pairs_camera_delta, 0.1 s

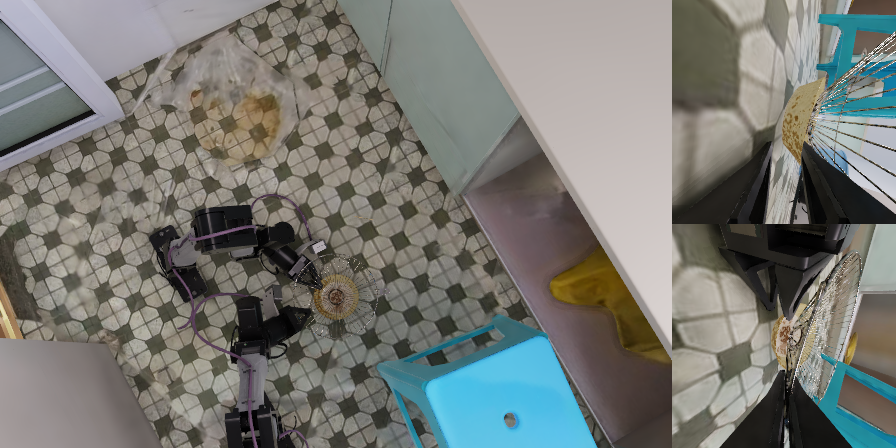R -76 221 1911, 69 -29 66, 53 -42 -74, 2. L -51 154 1978, 73 65 24, 27 4 -96, 28. Camera 2000, 0 -17 -99

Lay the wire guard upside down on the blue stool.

R: position x=+9 y=-45 z=-69 rotation rx=+18.9 ry=+5.1 rz=+5.5 grip=-2 | L: position x=-17 y=+4 z=+24 rotation rx=-0.2 ry=-5.6 rz=+0.0 grip=-1
